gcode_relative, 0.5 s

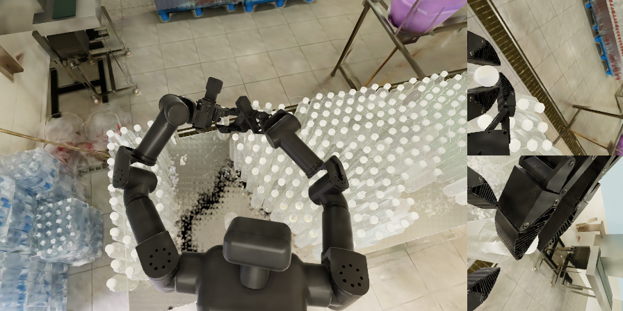R 649 157 258, 37 79 -50, 90 -43 0, 82. L 648 152 336, 67 -22 -71, -31 -95 0, 29. Camera -15 53 1196, 46 3 -89, 9 -100 1

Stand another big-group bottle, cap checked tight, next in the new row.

T1 G91 G1 X1.0 Y1.8 Z-0.3 A0.0 B0.0 C0.0 S43.2
T2 G91 G1 X0.1 Y0.4 Z0.0 A0.0 B0.0 C0.0 S13.8
